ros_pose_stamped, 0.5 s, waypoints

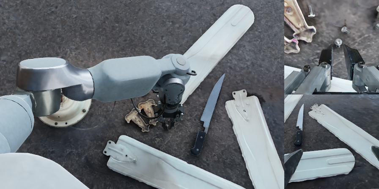R 289 -200 208, 79 15 -60, 16 -99 -3, 101. L 414 109 13, -20 -16 -97, 61 -79 0, 17. Camera 111 -15 1172, 28 21 -94, 60 -80 0
right_pose: {position: {x: 0.2894, y: -0.2004, z: 0.2075}, orientation: {x: -0.892, y: -0.067, z: -0.444, w: 0.049}}
right_gripper: {position: 0.1014}
left_pose: {position: {x: 0.4144, y: 0.1094, z: 0.0127}, orientation: {x: 0.939, y: 0.319, z: -0.123, w: 0.041}}
left_gripper: {position: 0.0166}

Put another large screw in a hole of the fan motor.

left_pose: {position: {x: 0.4208, y: 0.1142, z: 0.0127}, orientation: {x: 0.940, y: 0.318, z: -0.120, w: 0.040}}
left_gripper: {position: 0.0175}
